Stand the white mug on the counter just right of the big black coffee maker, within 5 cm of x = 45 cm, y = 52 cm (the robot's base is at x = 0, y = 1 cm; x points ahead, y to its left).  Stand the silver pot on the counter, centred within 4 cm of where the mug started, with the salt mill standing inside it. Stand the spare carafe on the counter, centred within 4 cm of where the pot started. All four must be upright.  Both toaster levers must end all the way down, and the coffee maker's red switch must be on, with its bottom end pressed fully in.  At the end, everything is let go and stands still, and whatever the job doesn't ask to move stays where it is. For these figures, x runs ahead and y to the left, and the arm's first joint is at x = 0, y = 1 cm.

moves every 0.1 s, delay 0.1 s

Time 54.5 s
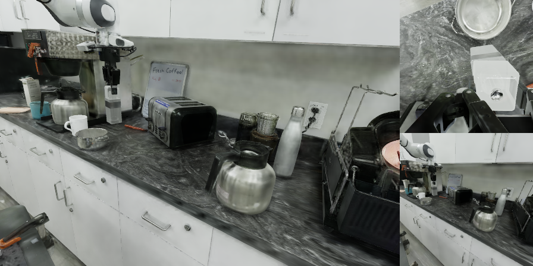C520 R407539455500600500436500577047e392452337

R450517451
R469514462
R485508475503500500490
R497504487504500500490
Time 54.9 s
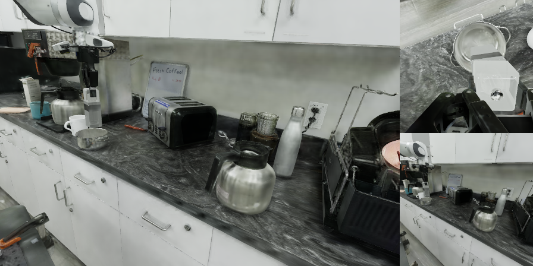C520 R394543444500600496436503577047e389449330

R501503495504500500490
R501504499504500500490
R501504501504500501490
R501503500
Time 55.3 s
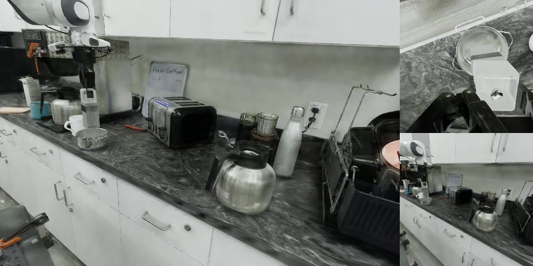C520 R394543443500600499436501577047e388448327

hold
hold
R498498500
R497499501
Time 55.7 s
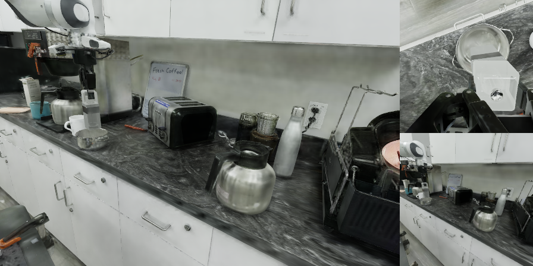C520 R395544442501600500436500577047e388448326

R497500501
R498500501
R498501501
hold
